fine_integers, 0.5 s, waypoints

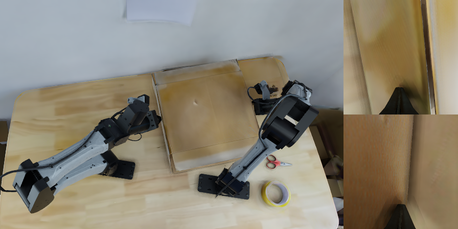R 338 -296 40, 9 69 -72, 37 -69 -62, 0. L 201 62 119, 52 -48 -71, 16 -76 63, 0. Camera -99 -40 970, 36 6 -93, 16 -99 0
33803,-29553,3971,-23571,-4160,-2845,0,20123,6212,11905,24074,4344,6141,0

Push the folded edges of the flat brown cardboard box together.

34154,-30282,4336,-22525,1472,-705,0,20093,7215,11976,23468,6200,2405,0
